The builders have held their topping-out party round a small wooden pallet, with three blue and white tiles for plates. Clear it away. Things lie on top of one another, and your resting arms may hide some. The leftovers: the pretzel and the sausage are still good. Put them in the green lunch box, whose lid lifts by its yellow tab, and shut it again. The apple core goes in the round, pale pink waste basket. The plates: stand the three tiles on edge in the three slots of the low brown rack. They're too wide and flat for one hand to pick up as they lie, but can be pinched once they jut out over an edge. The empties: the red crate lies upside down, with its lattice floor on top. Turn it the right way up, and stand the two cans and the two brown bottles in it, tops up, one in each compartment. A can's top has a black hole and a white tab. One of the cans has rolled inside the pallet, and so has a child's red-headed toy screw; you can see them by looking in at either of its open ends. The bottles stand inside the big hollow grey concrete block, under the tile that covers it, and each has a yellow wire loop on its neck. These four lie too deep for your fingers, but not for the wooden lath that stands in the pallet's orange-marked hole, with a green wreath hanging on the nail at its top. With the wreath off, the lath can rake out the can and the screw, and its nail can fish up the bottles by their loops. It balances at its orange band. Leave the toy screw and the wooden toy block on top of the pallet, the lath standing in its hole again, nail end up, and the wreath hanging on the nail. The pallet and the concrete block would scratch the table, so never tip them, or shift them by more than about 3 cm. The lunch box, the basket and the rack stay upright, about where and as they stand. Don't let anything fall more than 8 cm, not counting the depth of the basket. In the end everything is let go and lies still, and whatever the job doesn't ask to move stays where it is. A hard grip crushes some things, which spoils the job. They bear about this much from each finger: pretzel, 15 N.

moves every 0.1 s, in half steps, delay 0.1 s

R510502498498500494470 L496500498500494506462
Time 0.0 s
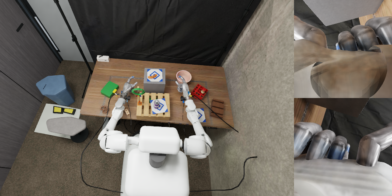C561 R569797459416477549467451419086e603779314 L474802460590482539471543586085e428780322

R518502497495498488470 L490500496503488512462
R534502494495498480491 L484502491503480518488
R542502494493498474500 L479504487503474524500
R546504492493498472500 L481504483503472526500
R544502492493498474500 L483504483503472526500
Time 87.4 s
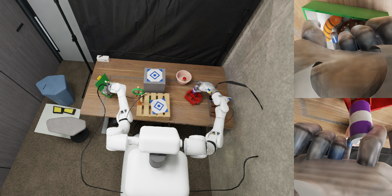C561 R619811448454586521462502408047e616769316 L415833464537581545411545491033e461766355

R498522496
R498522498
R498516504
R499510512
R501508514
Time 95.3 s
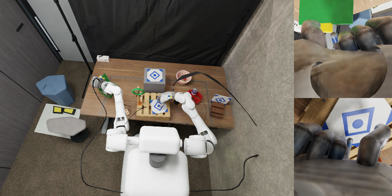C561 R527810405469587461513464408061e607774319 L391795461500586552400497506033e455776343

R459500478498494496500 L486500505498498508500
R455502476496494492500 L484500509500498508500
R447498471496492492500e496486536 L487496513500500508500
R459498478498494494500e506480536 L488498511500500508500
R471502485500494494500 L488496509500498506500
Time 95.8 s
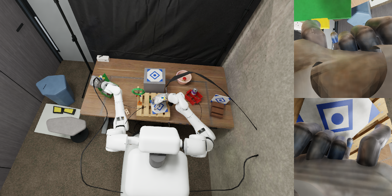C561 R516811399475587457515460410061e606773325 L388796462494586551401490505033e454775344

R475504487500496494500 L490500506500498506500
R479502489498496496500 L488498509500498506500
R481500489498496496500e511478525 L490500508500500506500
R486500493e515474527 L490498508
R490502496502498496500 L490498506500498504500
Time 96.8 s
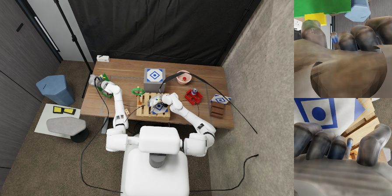C561 R510811395481587454517457411061e606768332 L384797465488585551402483504033e453774346

R500500502 L500496502
L500496500
L500496500
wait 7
L500500500500500502525
L500500500500500502525
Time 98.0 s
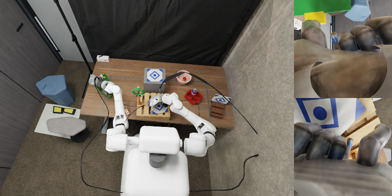C561 R510811395481587455517457411061e607768333 L384796465487585551402482504046e453774346

L502502500500500500511
hold
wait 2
L504520498
L508536496
L514562491
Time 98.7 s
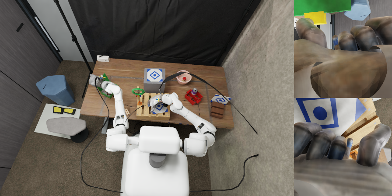C561 R510811395481587455517457411061e607768333 L385799465486584552402482504056e455774345

L517572489
L516564489
L535536478
L552510467
L551502474
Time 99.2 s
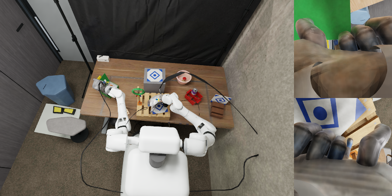C561 R510811395481587455517457411061e607768333 L391809460486585551402482503056e458777340

L547504480498508510500
L543500480497516522500e490528448
L543504484495520526500e477528443
L529504487494522532500
L526504491496522532500
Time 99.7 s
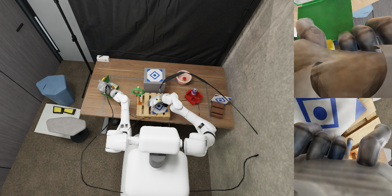C561 R510811395481587455517457411061e607768333 L402809456477583551409463518056e458783329

L530504495496524532500
L532508494496524532500
L534510494496524532500
L533526488496522532500
L535538486496522532500
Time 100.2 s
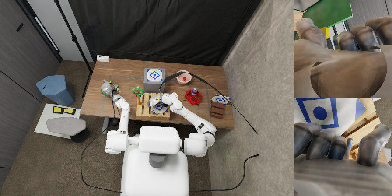C561 R510811395481587455517457411061e607768333 L409810455465576555425442533056e454786320

L533558484495516522500
L525568487495510512500
L516572491496504504500
L510568496
L506562498
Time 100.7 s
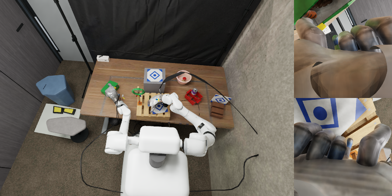C561 R510811395481587455517457411061e607768333 L415826452462573556435435541056e454787316

L504556500
L521524489
L539492480
L533484486
L518452493
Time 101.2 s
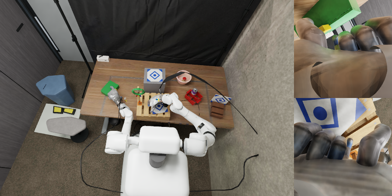C561 R510811395481587455517457411061e607768333 L420830449462574555435436541056e457787316

L506410496
L502424500e473504477
L502470500e480502491
L500500498
hold
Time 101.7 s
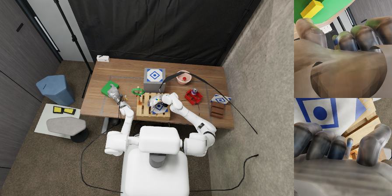C561 R510811395481587455517457411061e607768333 L421819449462574556435436541056e455788312

hold
hold
R500508500500500498488
R500516502500500498488
R498518500
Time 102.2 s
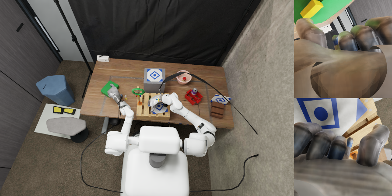C561 R510813396482587455516457411050e607767333 L421819449462574556435436541056e454788312

R498510498e510488506
R498510496e514486507
R500512498
R498514496
R500514498
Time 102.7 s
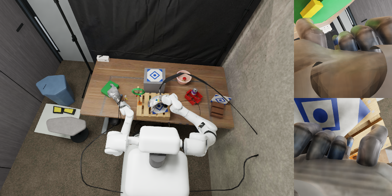C561 R510816396482588455516458411050e608766334 L421819449462574556435436541056e454788312

R500510498
R500506496
R498502496
R498502496
R498502496
R498500496
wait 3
R508500500
R520500503
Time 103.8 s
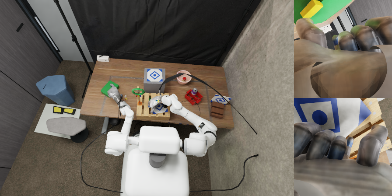C561 R511817395482587454516457411050e610766332 L421819449462574556435436541056e454788312

R538500508
R549498512
R561502515
R561504515
R559504515e535472486
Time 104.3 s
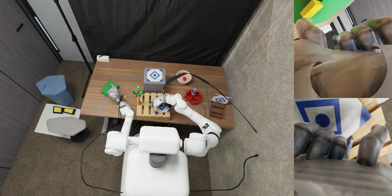C561 R521816397481587454518457411050e616762330 L421819449462574556435436541056e454788312

R559504515e535472486
R553504515
R539502512
R510478506
R498458504
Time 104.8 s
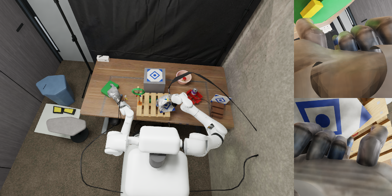C561 R529815398482587454516456411050e620758328 L421819449462574556435436541056e454788312

R500442510492510506500
R509440516484520511500
R531462527481528511500
R539480528481530511500
R549494528479530511500e516482497
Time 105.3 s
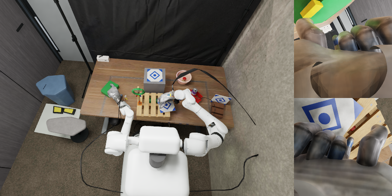C561 R533806401464576446505443418050e622756329 L421819449462574556435436541057e454788312

R551498526477530511500e518478497
R556498533478532509500
R554498533478532509500
R558502531476530509500
R557504529477530511500
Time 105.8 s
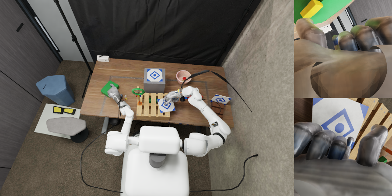C561 R544805406445561443492428431050e624754328 L421819449462574556435436541057e454788312

R557504529479532511500
R557504529479532511500e510484502
R557504529477532511500e510480506
R564506533478532507500
R560504531478530509500
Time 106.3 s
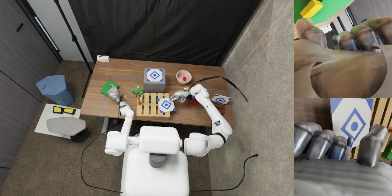C561 R559807413423541451484413453050e625752329 L421819449462574556435436541057e454788312

R555502529477530511500
R547508524477530511500
R539514518477530513500
R524522509477528515500
R516530501475526517500e496502504
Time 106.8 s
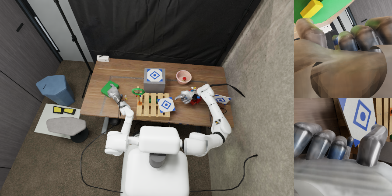C561 R568810417410524464485405474050e624752330 L421819449462574556435436541057e454788312

R506536494477522517500e496504502
R510538494481518511500
R504532492484516511500
R500518494490510506500
R502514496492508504500
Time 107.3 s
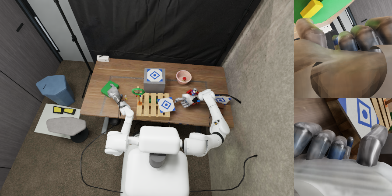C561 R568817415404509474493401491050e622754330 L421819449462574556435436541057e454788312

R500510500492508506500
R500516496492508506500
R500516496492508506500
R500516496492508506500
R500514496492508506500
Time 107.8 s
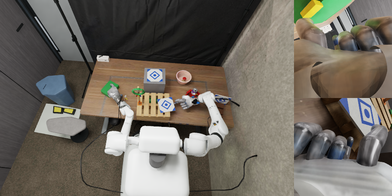C561 R567820414402501481499400498050e621756329 L421819449462574556435436541057e454788312

R500510498494506504500
R502504502
R502500502e506492502
Re506492502
R506502502
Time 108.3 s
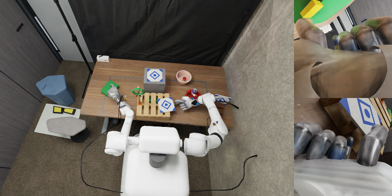C561 R567822413402499483501400501050e621757329 L421819449462574556435436541057e454788312

R502500504
R498498502
R500498502
hold
hold
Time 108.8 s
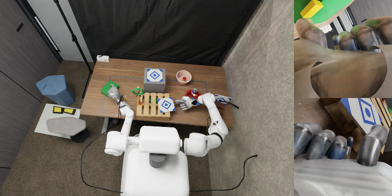C561 R567821414402499483501400500050e621757329 L421819449462574556435436541057e454788312

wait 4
R488500499500500500488
R476500497500498500488
R468500494
R470500493
R476500493
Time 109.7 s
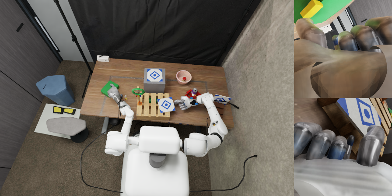C561 R563822413402500482500400500038e620757329 L421819449462574556435436541057e454788312

R478500495
R480500495
R480500495
R480500495
R484500495
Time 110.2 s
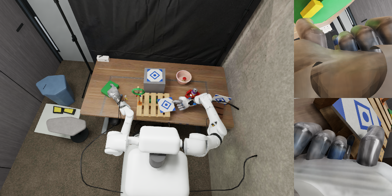C561 R559822413402500482500400500038e620759329 L421819449462574556435436541057e454788312

R490500496
R496500498
R496500498
R496500498
R496500498
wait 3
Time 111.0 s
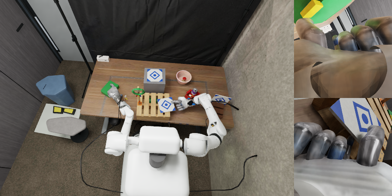C561 R558822412402499482501400500038e619759328 L421819449462574556435436541057e454788312

hold
R500500500502498500463
R500500500502498500463
R500500500500500500495
hold
hold
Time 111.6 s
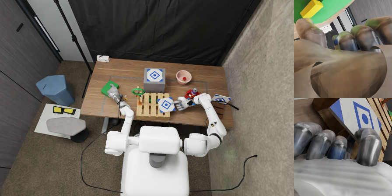C561 R558822412402499481501400500004e619759328 L421819449462574556435436541057e454788312

hold
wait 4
R508488502 L509504486498506496530
R516476503 L519506471496510490530
R536462500508498494498 L528510451491514484513
R548452498516496489498 L535512438489518479500
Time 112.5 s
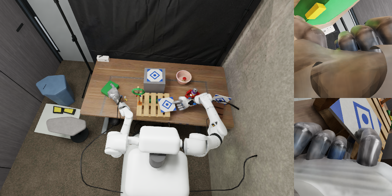C561 R561818412402502481499400498004e622757327 L424820445470578555433442546085e452788305

R540464498512498491498 L526510449491514484500
R542470492516498489498 L523510447491514486500
R553468485521496485498 L529510441491516480500
R549474488519496485498 L522508449493512484500
R546474490519494485498 L519510447491512486500
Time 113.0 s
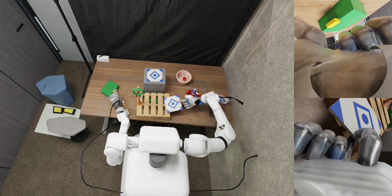C561 R575809411404518480486403481004e630749318 L433823431493586551432458560085e445787287

R553472487521492483498 L531510440489516481500
R548476492517494485498 L522508451491514486500
R546478494515492483498 L520508449491514486500
R554478493517488481498 L527510443491516480500
R548480498515490483498 L520508451493512486500
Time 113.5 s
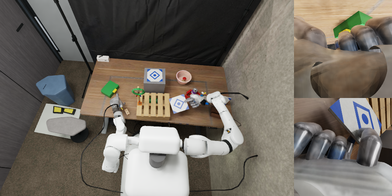C561 R588803410409535477474410464004e635742311 L441825418514589544435475572085e439783275

R544484498513490483498 L518510449491512486500
R550482498515486479498 L529510443489516481500
R544484500511488483498e504494490 L518508451491512486500e470476461
R540486500509486484498e500504494 L518510449491512486500e470474463
R544484504513484483498 L527510443491516482500
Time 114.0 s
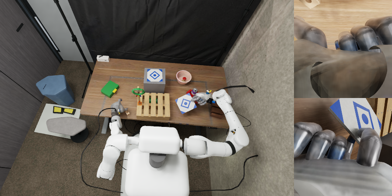C561 R599800410420552471466420450004e638736308 L448828406533588534442491581085e434778265

R542484506511490485498 L520510451491514488500
R548486504511488481498 L510510461494510492500
R558486503513482475498e500500496 L514506465495510488500
R570480507515480473498e500504496 L507504478496506492500
R563478509517480477498 L496504490
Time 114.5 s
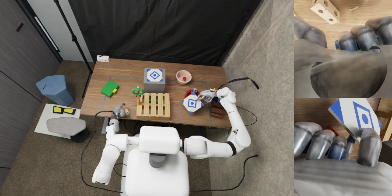C561 R612796411435569468460433437004e638734307 L452829398543586526449500586085e431774260

R568482507517480475498
R574488504517482473498
R576492502517484473498e499514482
R576496498517484473498e495530482
R542496500511490487498
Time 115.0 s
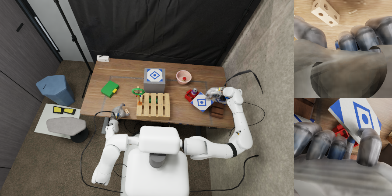C561 R629794412460587471459454421004e639734304 L452829397543586526449500586085e430773260

R546498500513490487498
R564502499517488481498
R554506495511492485498e495526488
R554508493511492487498e491534488
R560508497517488485498
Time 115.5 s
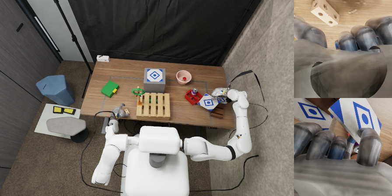C561 R641795412474594478463469413004e638738300 L452829397543586526449500586085e430773260

R560506497515492485498
R560514491513492485498
R564518491515492485498
R562518489513494487498e496518490
R538512492508496494498e496516496
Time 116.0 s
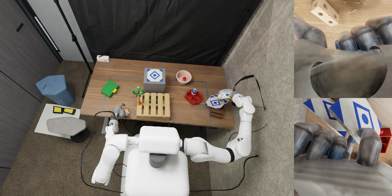C561 R657798410490599490467487406004e637741297 L452829398543586526449500586085e430773260

R528504497508496496498
R532500500510496492498
R532506496506498492498
R526508495504498496498
R522506497504498496498
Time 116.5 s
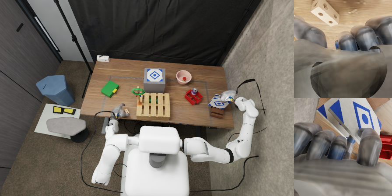C561 R664800410496600496471495405004e637742296 L452829398543586526449500586085e430773260

R520504497504498496498
R516502497504498496498
R518504497504498496498
R518504497504498496498
R514504497
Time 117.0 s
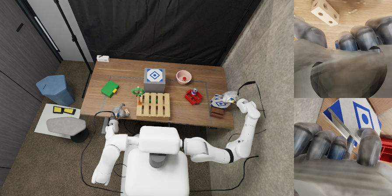C561 R668801409499600499473499404004e637742296 L452829398543586526449500586085e430773260

R508500498
R506500500e498508502
R504498500e498508502
hold
hold
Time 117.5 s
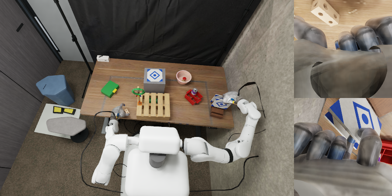C561 R668801409500600499473499404004e637743296 L452829398543586526449500586085e430773260

hold
hold
R502504502502502498498
R502510502504504498498
R498516498
R498518498
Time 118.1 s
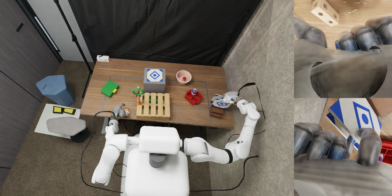C561 R669802409501600501471501404004e636744295 L452829398543586526449500586085e430773260

R500516500
R500518498
R500518498
R500518498
R502518500
